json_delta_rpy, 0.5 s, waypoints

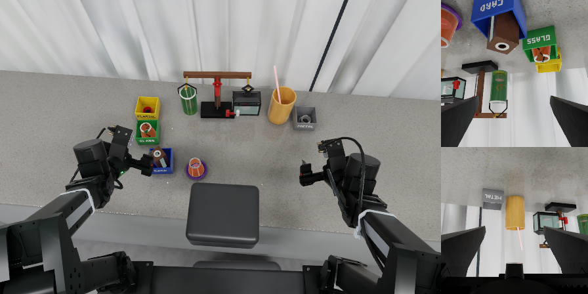R 315 -257 184, 75 17 -64, -22 98 0, 84. L 337 264 184, 73 -23 -64, 30 96 0, 83. Camera -17 17 920, 45 1 -89, 2 -100 0

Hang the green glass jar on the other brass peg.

{"done": true}
